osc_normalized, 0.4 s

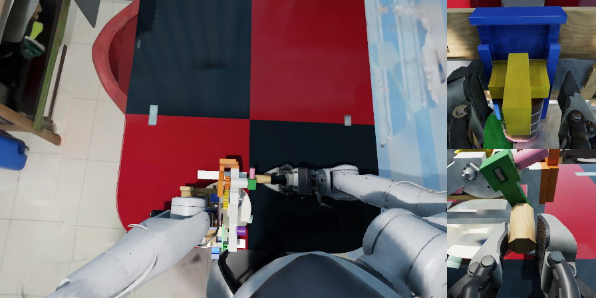R 253 -199 116, 67 74 0, 74 -67 0, 26. L 299 40 95, 1 1 -100, 75 -66 0, 69. Camera 253 -33 994, 17 -14 -97, -64 -77 0

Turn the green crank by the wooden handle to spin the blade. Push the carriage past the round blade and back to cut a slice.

[-0.053, 0.045, -0.014, 0.000, 0.000, 0.000, 1.00, 0.000, 0.000, 0.000, 0.000, 0.000, 0.000, -0.13]
